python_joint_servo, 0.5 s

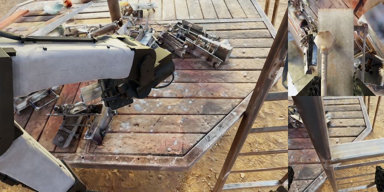R joints -18 50 64 -49 -16 -10, 272 -270 306, 83 2 -56, 1 -100 -2, 94. L joints -38 87 59 -65 -53 15, 276 192 147, 46 65 -60, -60 -27 -76, 40. Camera -94 5 561, 64 13 -76, 12 -99 -7
right.servo_j([-0.323, 0.881, 1.120, -0.853, -0.282, -0.177])
right.gripper.move(0.094)
left.servo_j([-0.657, 1.525, 1.032, -1.135, -0.932, 0.261])
left.gripper.move(0.040)

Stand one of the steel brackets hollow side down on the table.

left.servo_j([-0.661, 1.501, 1.072, -1.237, -0.949, 0.253])
left.gripper.move(0.000)
